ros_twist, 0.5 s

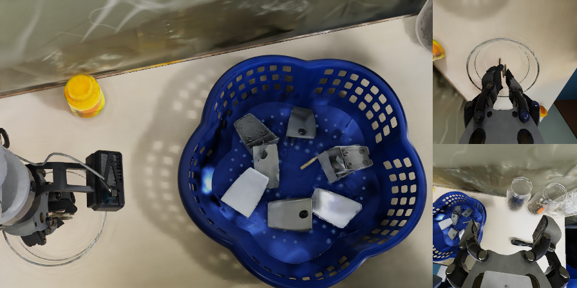R 457 -350 226, 79 20 -58, 26 -97 2, 121. L 372 223 59, 0 -14 -99, -100 2 -1, 4. Camera 185 35 918, 29 -4 -96, -13 -99 0

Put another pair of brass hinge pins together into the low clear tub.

right_twist: {linear: {x: 0.000, y: 0.000, z: 0.000}, angular: {x: 0.00, y: 0.00, z: 0.00}}
right_gripper: {position: 0.121}
left_twist: {linear: {x: 0.001, y: 0.000, z: -0.050}, angular: {x: 0.00, y: -0.01, z: 0.00}}
left_gripper: {position: 0.000}
